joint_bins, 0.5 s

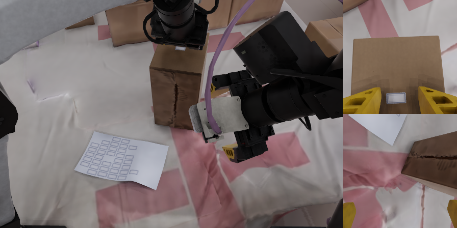R joints 50 64 54 -47 -1 -63, 184 -91 172, 35 43 -83, 83 27 49, 94. L joints -50 114 117 -64 -21 -33, 352 -21 227, 55 -11 -82, -20 -98 0, 37. Camera -89 -3 554, 60 1 -80, 1 -100 0

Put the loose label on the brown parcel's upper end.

128 128 128 128 128 128 255 127 129 130 126 127 127 102
